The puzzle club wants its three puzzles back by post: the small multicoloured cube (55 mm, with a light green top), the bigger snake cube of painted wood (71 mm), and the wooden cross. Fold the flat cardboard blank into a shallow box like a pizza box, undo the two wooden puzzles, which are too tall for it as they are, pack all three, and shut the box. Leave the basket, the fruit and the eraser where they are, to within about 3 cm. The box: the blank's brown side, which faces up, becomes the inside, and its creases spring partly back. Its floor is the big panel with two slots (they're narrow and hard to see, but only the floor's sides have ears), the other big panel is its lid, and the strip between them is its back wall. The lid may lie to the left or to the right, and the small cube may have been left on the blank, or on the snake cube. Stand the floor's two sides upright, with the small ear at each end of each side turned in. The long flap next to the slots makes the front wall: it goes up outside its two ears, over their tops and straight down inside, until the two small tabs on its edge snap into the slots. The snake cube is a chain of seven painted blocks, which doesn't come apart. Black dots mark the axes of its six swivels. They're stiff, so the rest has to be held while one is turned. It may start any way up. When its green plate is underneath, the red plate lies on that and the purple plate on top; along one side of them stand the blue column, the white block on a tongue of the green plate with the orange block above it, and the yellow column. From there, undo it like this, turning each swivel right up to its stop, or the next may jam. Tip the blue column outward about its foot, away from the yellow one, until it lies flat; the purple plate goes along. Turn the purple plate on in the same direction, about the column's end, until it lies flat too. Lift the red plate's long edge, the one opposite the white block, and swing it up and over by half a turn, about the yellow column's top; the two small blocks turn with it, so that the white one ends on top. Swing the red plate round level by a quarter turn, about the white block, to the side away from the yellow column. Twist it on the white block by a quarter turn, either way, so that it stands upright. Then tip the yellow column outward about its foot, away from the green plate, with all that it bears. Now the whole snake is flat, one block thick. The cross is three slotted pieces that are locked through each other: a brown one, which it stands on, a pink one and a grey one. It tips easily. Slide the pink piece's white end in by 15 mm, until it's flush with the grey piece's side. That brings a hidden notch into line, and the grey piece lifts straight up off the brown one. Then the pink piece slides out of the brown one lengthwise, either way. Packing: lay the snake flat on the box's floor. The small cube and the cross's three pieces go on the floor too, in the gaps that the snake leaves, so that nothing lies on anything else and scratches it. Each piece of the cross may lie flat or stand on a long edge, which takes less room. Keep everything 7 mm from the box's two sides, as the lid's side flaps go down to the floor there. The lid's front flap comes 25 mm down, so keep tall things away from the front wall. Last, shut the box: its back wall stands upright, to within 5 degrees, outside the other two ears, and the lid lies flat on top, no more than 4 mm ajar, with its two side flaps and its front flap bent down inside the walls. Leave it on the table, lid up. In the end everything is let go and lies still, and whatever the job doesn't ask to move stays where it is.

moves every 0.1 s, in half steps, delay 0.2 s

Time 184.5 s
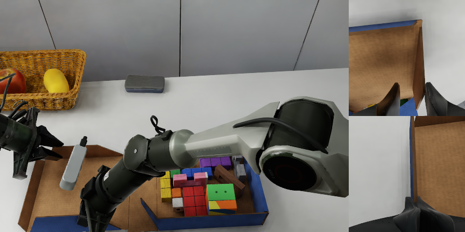C548 R450652315436575485495516599003 L431648354557581515495486599026

R498498496 L449514402490476469487
R498498496 L455530397492472469490
R498498496 L473532398497462462485
L485532399503452454490
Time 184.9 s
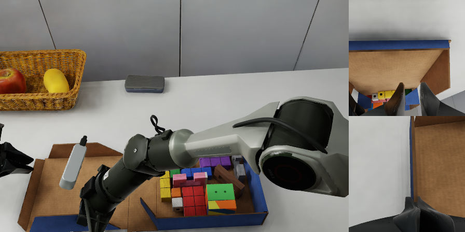C548 R450652315436575485495516599003 L419647337565574518480493598010

L499516422507454456500
L508502448510462465500
L507492482510476479500
L506488500507488486500
